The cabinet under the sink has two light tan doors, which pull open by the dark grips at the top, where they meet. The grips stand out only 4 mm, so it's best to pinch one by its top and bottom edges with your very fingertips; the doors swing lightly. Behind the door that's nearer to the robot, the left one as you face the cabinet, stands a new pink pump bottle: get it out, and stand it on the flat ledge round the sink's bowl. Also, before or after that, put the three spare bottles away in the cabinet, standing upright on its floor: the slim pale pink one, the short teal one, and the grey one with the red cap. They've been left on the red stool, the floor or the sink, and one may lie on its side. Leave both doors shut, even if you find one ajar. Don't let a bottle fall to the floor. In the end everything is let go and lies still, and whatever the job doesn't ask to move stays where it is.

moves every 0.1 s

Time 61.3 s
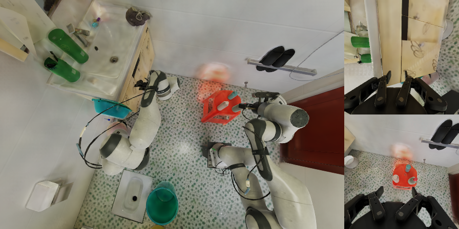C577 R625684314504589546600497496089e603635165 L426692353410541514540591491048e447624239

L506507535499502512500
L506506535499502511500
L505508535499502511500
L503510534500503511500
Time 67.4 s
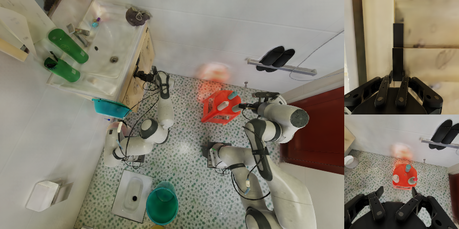C577 R625684314504589546600497496089e603635165 L412710394404500528499600500034e471665264

L536500487500514500490
L531500487500513500490
L528500486500513500490
L529500484500514500490
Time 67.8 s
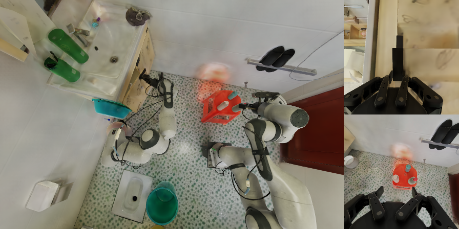C577 R625684314504589546600497496089e603635165 L427710388412499548499600500034e473662247

L530500483500514500490
L528500481500514500490
L528500480500514500490
L527500478500515500490
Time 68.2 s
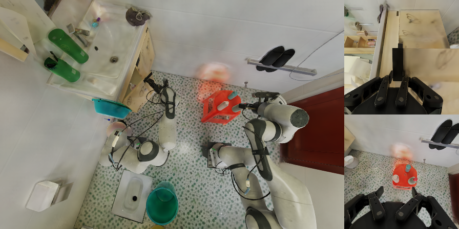C577 R625684314504589546600497496089e603635165 L438710380423499564499600500034e471660231

L526500477500515500490
L525500475500513500490
L524500474500511500490
L523500473500509500490
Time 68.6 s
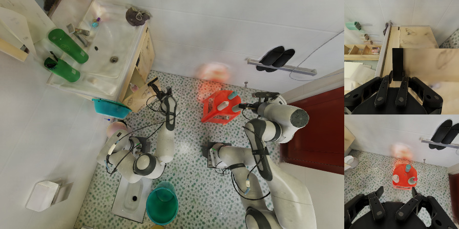C577 R625684314504589546600497496089e603635165 L447710372434499575499600500034e468659217

L522500471500509500490
L520500470500509500490
L519500469500509499490
L517500468499508499490
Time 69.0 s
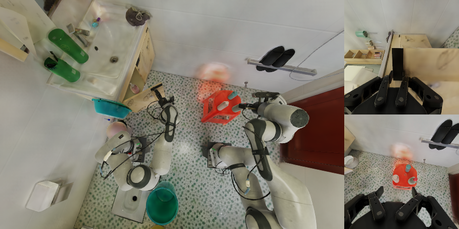C577 R625684314504589546600497496089e603635165 L456710358445499584499600500034e460657201

L516500468499508500490
L514500467500508500490
L513500466500509500490
L511500465500509500490
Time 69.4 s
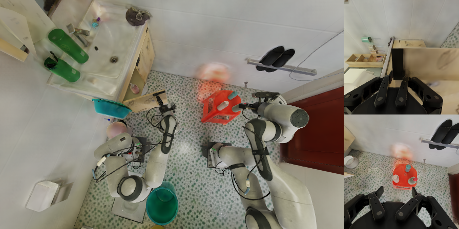C577 R625684314504589546600497496089e603635165 L461710345455499589499600500034e449656189

L510500465500509499490
L507500465500508499490
L506500465500508499490
L504500464499508500490
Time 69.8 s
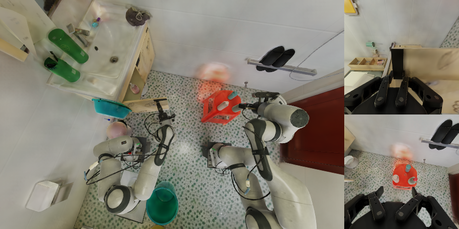C577 R625684314504589546600497496089e603635165 L463710331466499594499600501034e434654178

L503500463499508500490
L501500463499508500490
L499500464500508500490
L500500477500505499490
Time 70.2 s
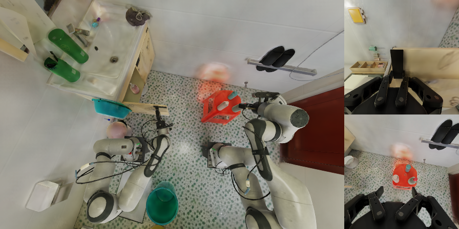C577 R625684314504589546600497496089e603635165 L463710317476499597499600501034e416651172

L499500480500504499490
L499500483499504499490
L498500479499505500490e466487502
L498500482499504500490e472488503
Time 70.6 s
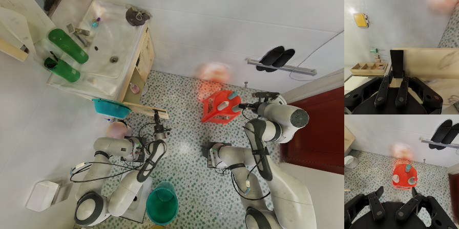C577 R625684314504589546600497496089e603635165 L462710310482499598499600501034e404648171

L499500487500503500490
L500500492500503500490
L499500491500504500490
L499500490500504500490
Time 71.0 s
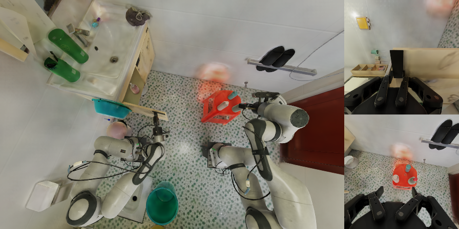C577 R625684314504589546600497496089e603635165 L461710307485499599499600501034e398647171

L499500491e485490506
L500500492499502499490e489489507
L500500492
L500500493499502500490
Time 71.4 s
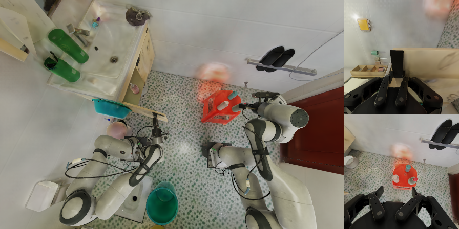C577 R625684314504589546600497496089e603635165 L460710304489500599500600500034e393643173

L501500495
L502500497
L502500498
L502500498
L502500498
L502500498
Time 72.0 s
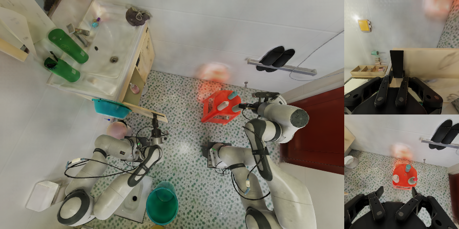C577 R625684314504589546600497496089e603635165 L460710303489500599499600500034e391643173

L502500499
L502500499
L502500499
L502500499500501500526
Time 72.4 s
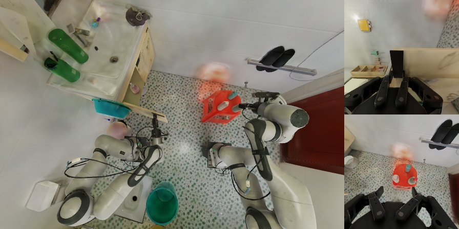C577 R625684314504589546600497496089e603635165 L460710303489500599499600500034e391643173

L502500499500501500526
L502500499500501500526
L498498501501500499518
L498499501501500499509
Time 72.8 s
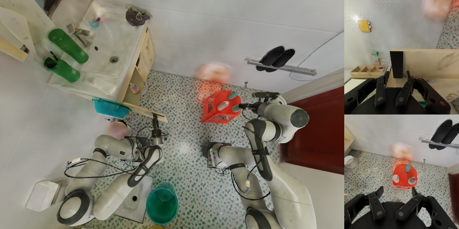C577 R625684314504589546600497496089e603635165 L460710303490500599500600500060e391643173

hold
hold
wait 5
L501490492
L502480483
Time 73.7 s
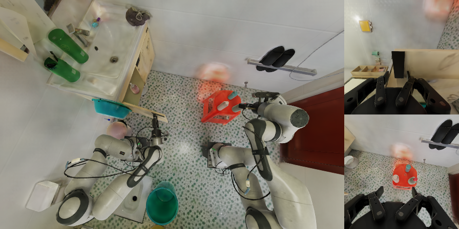C577 R625684314504589546600497496089e603635165 L461707301490499600500600501060e388643174

L501460485500500500529
L498449495499499500529
L498443511499499500526
L500444517499500501517
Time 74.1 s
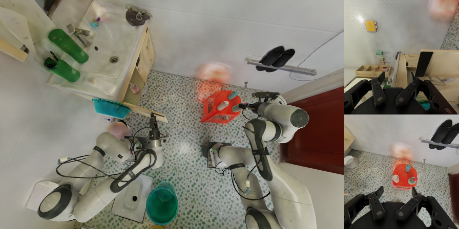C577 R625684314504589546600497496089e603635165 L461689300490499599501600501081e373644177

L500452520499500501507e490503502
L499458520e497499502
L500477511
L501492504
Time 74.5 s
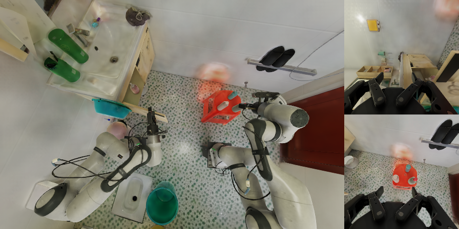C577 R625684314504589546600497496089e603635165 L461673306490500599500600500089e370645177

hold
hold
hold
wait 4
L501500500500500499500e500498501
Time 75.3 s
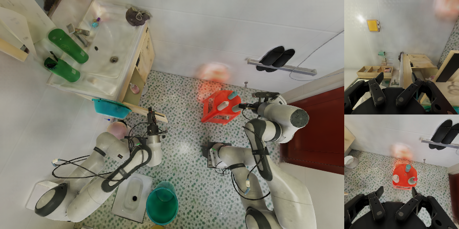C577 R625684314504589546600497496089e603635165 L461673306490500599500600500089e370644177

L504501499498500496500e500494505
L508503498495501492500e499486510
L512504497493501488500e499477517
L515505496491500484500e499471524
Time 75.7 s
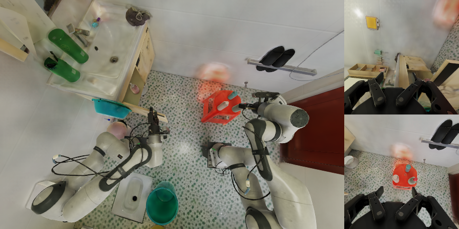C577 R625684314504589546600497496089e603635165 L465674305491509599514599493089e370639182

L516504496490498482500e501467529
L517505499488496480500e504464534
L517506502487494478500e506463540
L517508506486492476500e509462545
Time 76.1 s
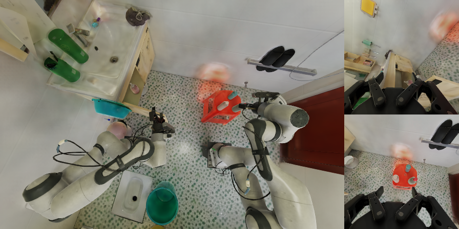C577 R625684314504589546600497496089e603635165 L471677306491529595545587478089e373625195

L515510511485489476500e512463550
L513513516485485477500e518465553
L511517521486481478500e524469556
L508521526488478479500e529473557
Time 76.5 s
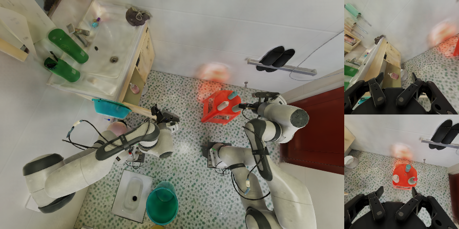C577 R625684314504589546600497496089e603635165 L476681312485549586573564476089e379613213

L504526532490475481500e533479557
L499529536493472484500e537484556
L495532539495470487500e542490554
L490535540499469490500e544496551
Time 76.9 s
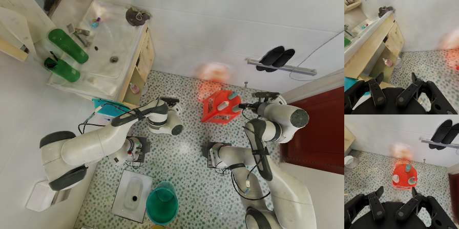C577 R625684314504589546600497496089e603635165 L475694326467565569591541505089e394606235

L485535541502469493500e545502546
L480534541506469496500e546507541
L477531541509470498500e547511536
L474528540512471500500e545514531
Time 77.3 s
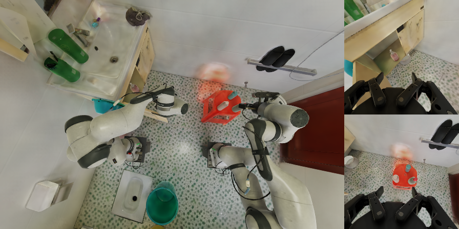C577 R625684314504589546600497496089e603635165 L465708344444564553582531548089e412609252

L473522537514473501500e543517526
L473516534516476503500e541518521
L474510530516480504500e537519515
L476506527516482504500e533519512
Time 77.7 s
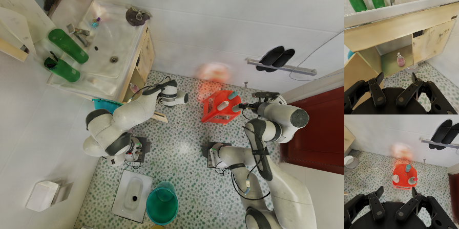C577 R625684314504589546600497496089e603635165 L452716359424551541555517582089e430617262

L479502524516485504500e529518510
L483499519514488504500e524516507
L487497514512491504500e519513504
L491496510509494503500e514510502
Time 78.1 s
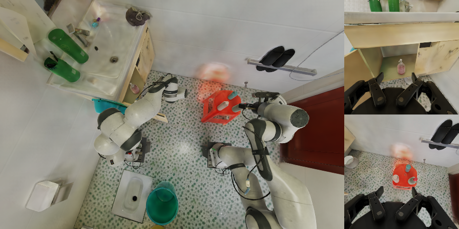C577 R625684314504589546600497496089e603635165 L444716367416539536541503591089e438622265

L495498506505497502500e508506501
Le504503500
hold
hold
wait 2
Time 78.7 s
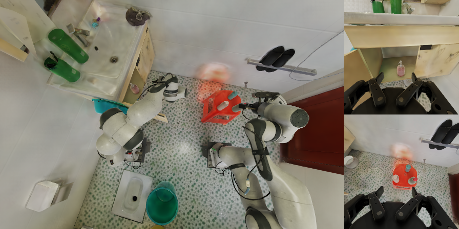C577 R625684314504589546600497496089e603635165 L444716368415538536539501592089e440623265

R500508503501494501500 L497512502
R500517506502488501500 L492524504
R500526509503484503500 L489533506500499500500
R500527510503482503500 L489532507
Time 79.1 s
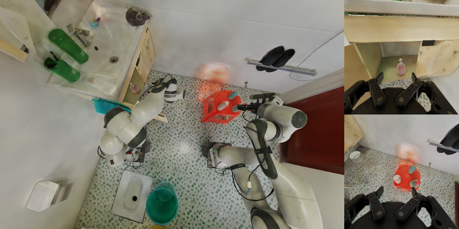C577 R624692316494588548599499514089e609634166 L440725370414537535538501592089e443627268

R501527510502481503500 L490530507
R500527511502481502500 L490531506501499499500
R500527511503482502500 L489533506
R501527510503482503500 L490532506
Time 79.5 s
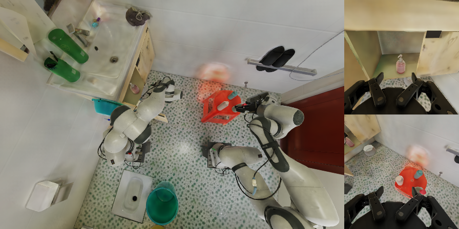C577 R624703319478586547592501540089e621630172 L436738372414537535537500593089e447633272

R501527509503481503500 L490532506
R501527511503481502500 L490531506500499500500
R501527511503482502500 L489530507
R502527510503482503500 L487530509
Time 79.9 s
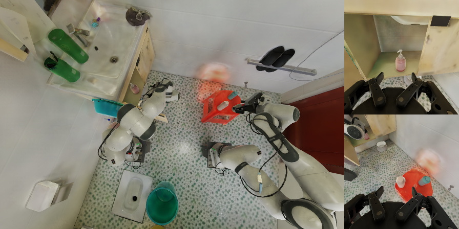C577 R624715323463583542577502563089e635627181 L431750375413537534536500593089e451639276

R502526510503481503500 L484528509
R501527511503481503500 L481525510
R500527511502482503500 L477521511
R501527511502482503500 L475519512500500500500
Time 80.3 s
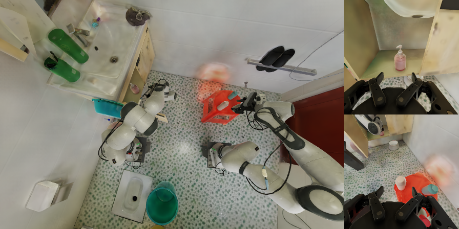C577 R624726326450580534558502582089e649627194 L422760378413537533536500593089e452645281

R502527510502481503500 L472515512
R502527510502481503500 L473512513
R501516506501489501500 L484506508
R502512505501493501500 L486504506
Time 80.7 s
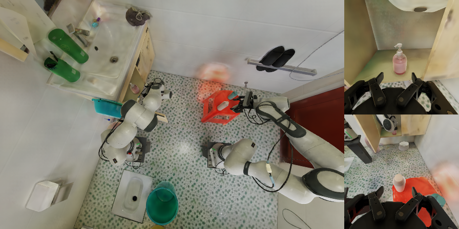C577 R624734330441577524539501592089e659630207 L412764383413537533536500593089e451647286

R502511501501493500500e512508510 L486503505
R501514503501492501500 L481504507
R500507505501494501500 L487505506
R501502501 L492502504
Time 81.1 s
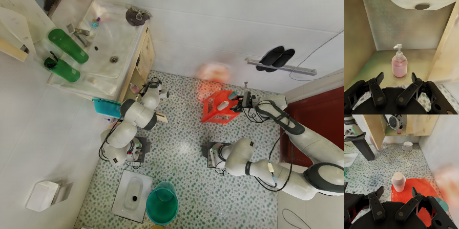C577 R624738331439577520531500595089e663633211 L406765385413537533535500593089e450648287

L494502502
L491502503e503504500
L492503504e503504500
L494502503
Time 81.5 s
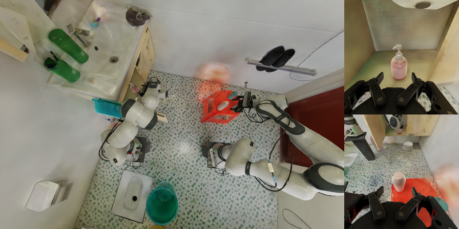C577 R624738330439577520531500595089e663633211 L403766386413537533536500593089e450649288

L495502501
L493502502
L495502502
L498502501
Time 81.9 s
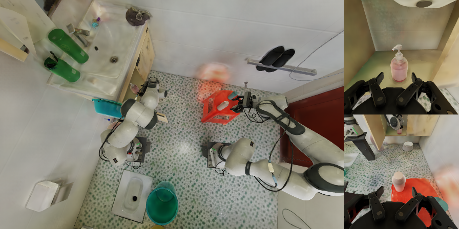C577 R624738330439577520531500595089e663633211 L401766387413537533536500593089e450649288

hold
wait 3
L490505504
L480509508
R492510503 L473512511
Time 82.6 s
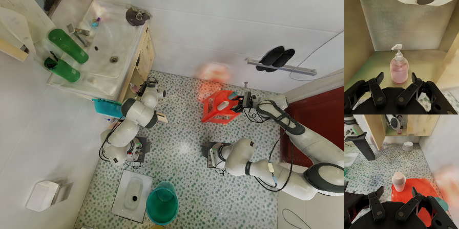C577 R624738330439576520530500595089e664633212 L396769388413537533536501593089e450651290

R484521505 L476511512
R480526508 L483508509
R484523508 L485507507
R490518506 L486507506
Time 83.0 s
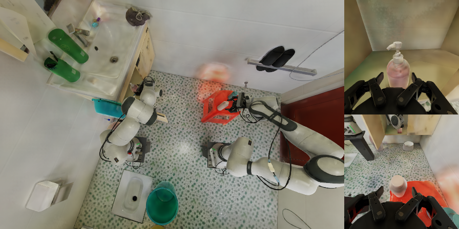C577 R617747332438576520530500595089e666634218 L388772392413537533536500593089e448655294

R490517504 L486506507
R495510503500501499460 L492504505500500500460
R499504502500501499460 L498501502500500500460e504505499
R503501500500500499460 L502499501500500500460e505503497
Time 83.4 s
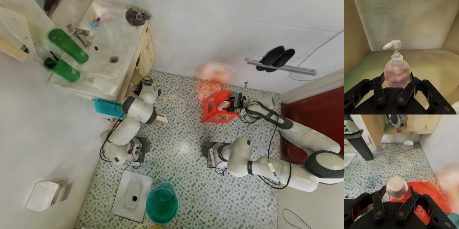C577 R614750333439576520531500595071e667635222 L385774393413537533536500593076e448656296

R501501500500500500460 L501499500500500500460
R501501500500500500460 L500500500500500500460
R501501500500500500460 L499500500500499500460
R501501500500500500460
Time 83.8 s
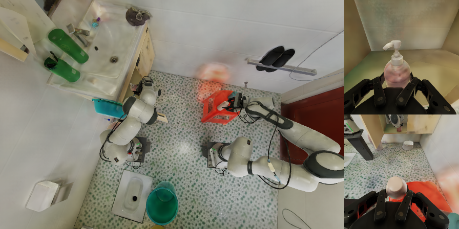C577 R614750333439576520531500595053e667635222 L385774393413537533536500593075e449657295

R501501500500500500460
R501501500500500500460
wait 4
R503491500 L504493499
R505482499 L507487497
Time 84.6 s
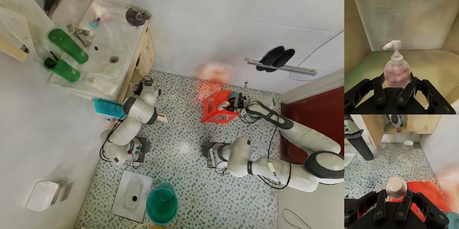C577 R615748333439576520531500595053e667634221 L386773393413537533535500594075e449656295

R506474498 L509481496
R505474497 L507480495
R502485498 L502489497
R499494500 L500496498
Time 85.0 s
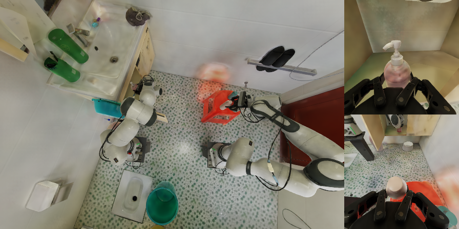C577 R617741332439577520531500595053e664633215 L389767392413537533535500594075e448652292

R498499501 L499500499
R498498502
R500498501
R499498501
R499498501
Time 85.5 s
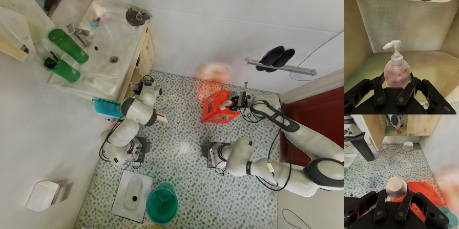C577 R617741332439577520531500595053e664633216 L389767392413537533535501594075e448652292

hold
hold
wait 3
R488492504500498500490 L509498496
R476484508500497500490 L520496492
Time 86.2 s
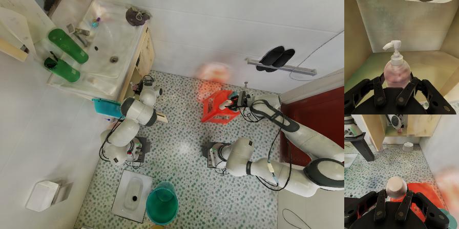C577 R616740333439576520530499595053e664633216 L389767392413537533535500594075e449652292

R475485508 L521495491
R478487507499497500490 L518495491
R478486507500497500490 L514497492
R470480510500496500490 L518496491
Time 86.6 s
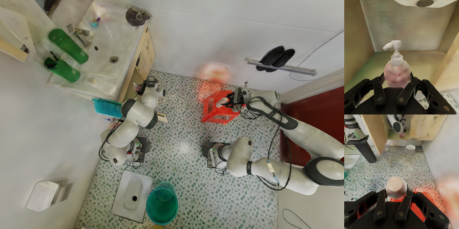C577 R603732337437576517525500597053e663631219 L399765388413537533536500593075e451650288

R480487507 L515496493
R483489506499498499490 L516496493
R479486507499497500490 L517495492
R474483509499497500490 L520493492
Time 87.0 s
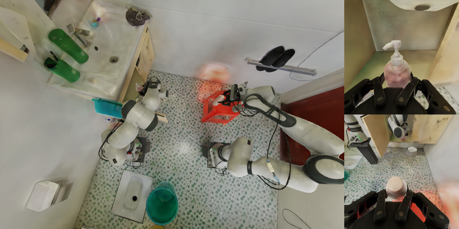C577 R594726340437576514521500598053e662630223 L406763385413537533536500593075e452648285

R475485510500497500490 L524489489
R478486508500497499490 L525488488
R475485508500497500490 L527481487
R477487509499497500490 L527477487
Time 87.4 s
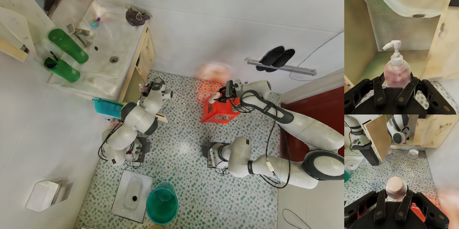C577 R585720343436576512518499598053e661628228 L415758382413537533536500593075e453645281

R483491507 L523479488
R483491506499498499490 L519477488
R482492506500497499490 L516473488
R481491507500497499490 L516469488
